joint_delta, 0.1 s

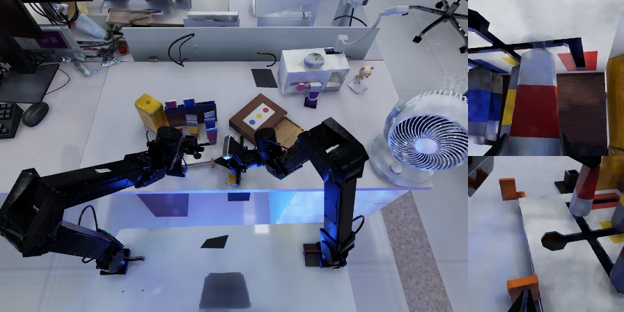R joints 29 114 40 45 -47 -25, 294 15 36, 13 93 -34, 99 -13 1, 0. L joints -36 83 39 8 -21 164, 351 122 100, 79 -16 -59, 17 99 -4, 35. Camera -121 -16 832, 48 -2 -88, -3 -100 1

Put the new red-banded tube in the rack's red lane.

L509483491481464469489
